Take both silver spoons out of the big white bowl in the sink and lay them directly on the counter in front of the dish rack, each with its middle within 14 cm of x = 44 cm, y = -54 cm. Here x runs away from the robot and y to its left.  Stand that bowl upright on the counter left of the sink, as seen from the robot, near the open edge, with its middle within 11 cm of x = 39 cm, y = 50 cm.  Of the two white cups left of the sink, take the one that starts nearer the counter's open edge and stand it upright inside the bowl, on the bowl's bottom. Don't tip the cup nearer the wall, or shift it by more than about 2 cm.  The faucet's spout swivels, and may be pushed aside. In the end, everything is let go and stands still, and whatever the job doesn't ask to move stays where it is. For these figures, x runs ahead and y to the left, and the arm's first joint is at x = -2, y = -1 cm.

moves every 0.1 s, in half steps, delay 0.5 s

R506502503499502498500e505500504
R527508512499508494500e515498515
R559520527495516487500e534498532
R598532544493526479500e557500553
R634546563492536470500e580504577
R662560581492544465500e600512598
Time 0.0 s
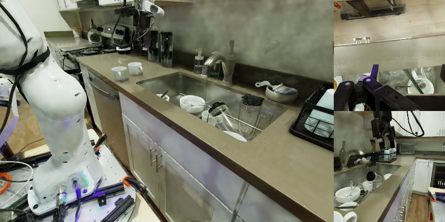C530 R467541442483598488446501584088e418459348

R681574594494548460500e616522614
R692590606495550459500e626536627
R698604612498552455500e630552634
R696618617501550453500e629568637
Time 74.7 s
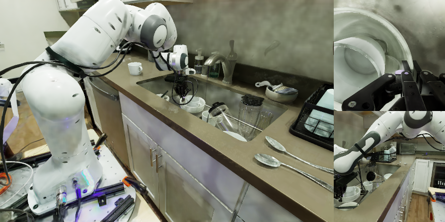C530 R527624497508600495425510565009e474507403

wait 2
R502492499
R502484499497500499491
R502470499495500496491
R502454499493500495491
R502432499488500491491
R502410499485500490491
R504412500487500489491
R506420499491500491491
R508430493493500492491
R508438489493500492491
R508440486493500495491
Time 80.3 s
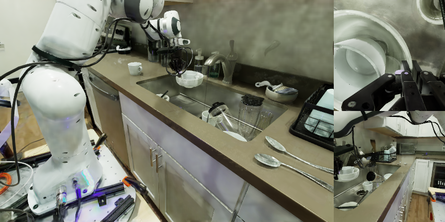C530 R516578496514598489427518566009e461486395

R416476476496504505491
R413482480497504504491
R403482483497506504491
R413482484497504504491
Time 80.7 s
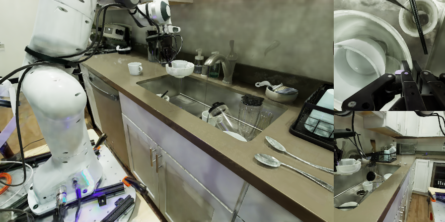C530 R500564496514598489427518566009e454478390

R408480487497504504491
R407480490497504504491
R401482491497506504491
R416484489497504504491
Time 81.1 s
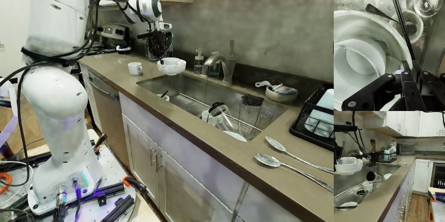C530 R489562496513598489428518567009e449475389

R414486493497504504491
R412488499497504504491
R405488502497506504491
R419490499497506504491
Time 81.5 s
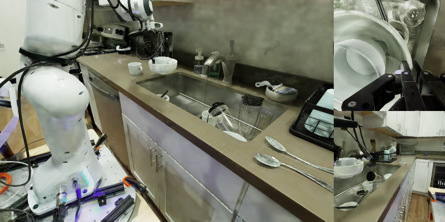C530 R476561498513598489428517567009e446474389

R417492507496504505491
R416494513496504505491
R410498520496504505491
R425498521496504505491
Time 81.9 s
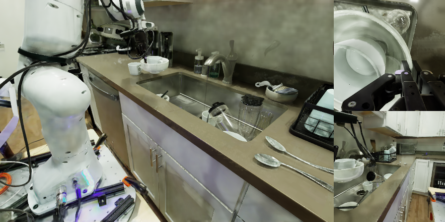C530 R465561500513599489428517568009e443473389

R424500531496504505491
R425500537496504505491
R421502544495504503491
R434502537495504503491
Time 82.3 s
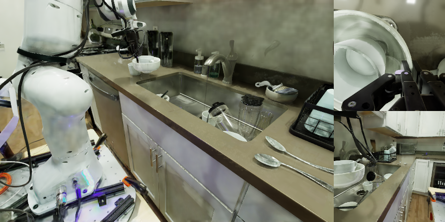C530 R453561502514599489429517568009e440474391

R430504539495504503491
R428506543495504503491
R421508547495504503491
R436506538495504503491
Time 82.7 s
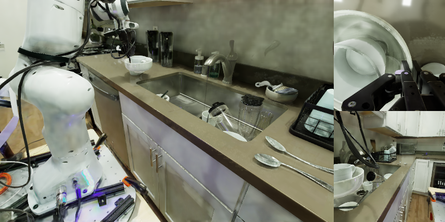C530 R441561506513599490430516569009e438476395

R439514534495504503491
R446520530495504503491
R462516521495502503491
R466526517493502504491
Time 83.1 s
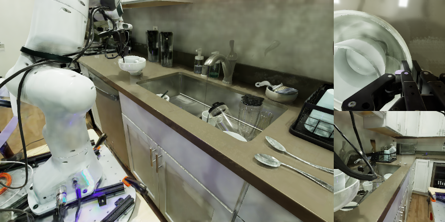C530 R431563512513599490430516570009e436480401

R469534515493500504491
R474542510493500504491
R478542510495500503491
R482534508
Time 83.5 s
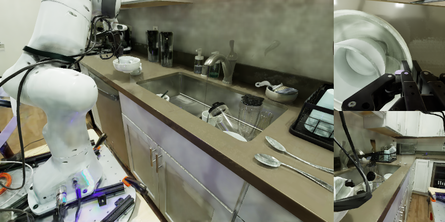C530 R423565517513599490431516571009e434485406

R486526508
R488518507
R490516506
R491516505
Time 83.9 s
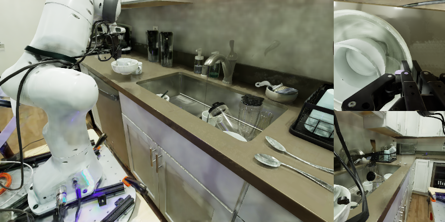C530 R420570518512599488431517570009e433488409

R492516502
R492514502
R493512499
R493508499
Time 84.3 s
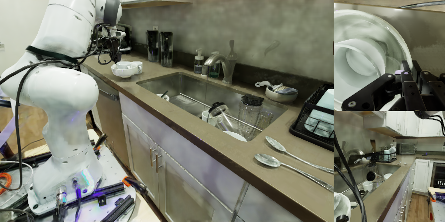C530 R419574519511599488431517570009e434490410

R492506498
R492504498
R494504497
R494504497
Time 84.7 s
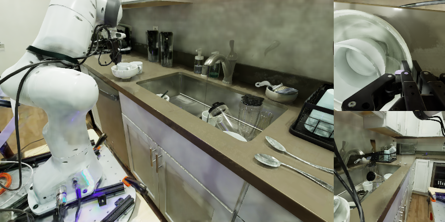C530 R419575519511599488431516570009e434490411

R494504497
R494502497497500499514
R494502497497500499510
R496502497498502501510
R496508493
R500516491
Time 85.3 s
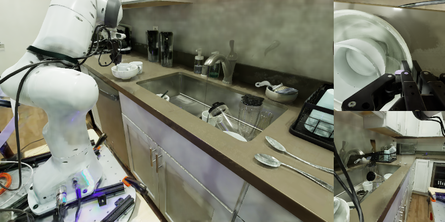C530 R419576519511599488431516570009e434490411

R500520491
R497518495
R493516495
R492512498
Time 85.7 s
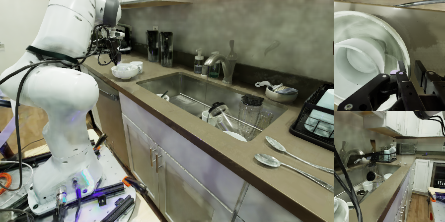C530 R418574520512599489431516571019e433490411

R495508498
R497502502
hold
hold
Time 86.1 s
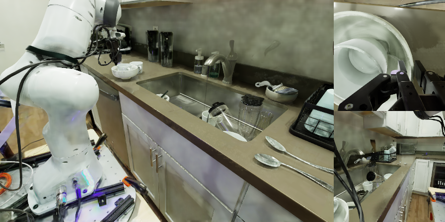C530 R419575519512598487432517571019e433490411

hold
hold
hold
hold
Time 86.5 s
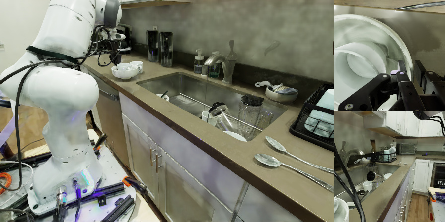C530 R418576519511598487432517571019e433491411

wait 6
R501484502
R497470504
R494442506
R492420507
R492392502496498497523
R492374502496498497523
R493378499496496497540
